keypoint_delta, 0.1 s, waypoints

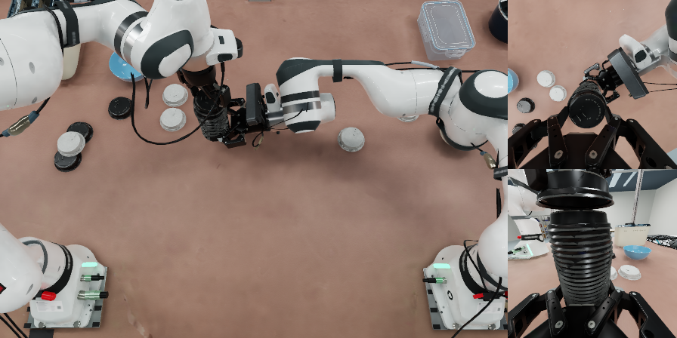R -135 954 506, -97 26 -1, -1 1 100, 84. L -127 812 504, 3 100 -1, 82 -3 -57, 78. Camera 1034, -1 93 36, 100 1 0

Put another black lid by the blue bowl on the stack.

R500500501501501510499499487 L504500503461502524527497478
